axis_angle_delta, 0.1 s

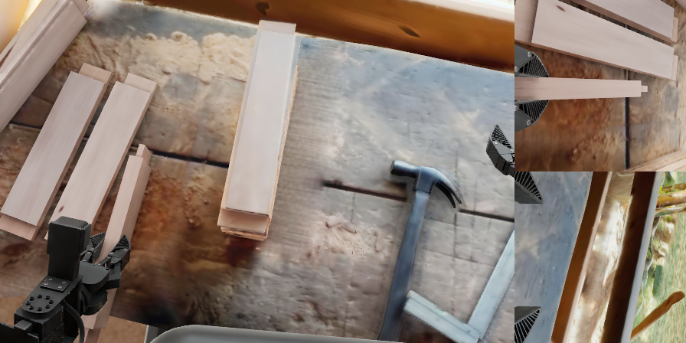R 484 -348 158, 80 17 -57, 23 -97 3, 108. L 193 274 62, 56 -3 -83, -5 -100 0, 24. Camera 152 26 922, 23 4 -97, 17 -99 0

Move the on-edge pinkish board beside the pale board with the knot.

left position: 0.3 0.0 -0.4; rotation: 0.10 -0.98 -0.15 0.4; gripper: 0.0
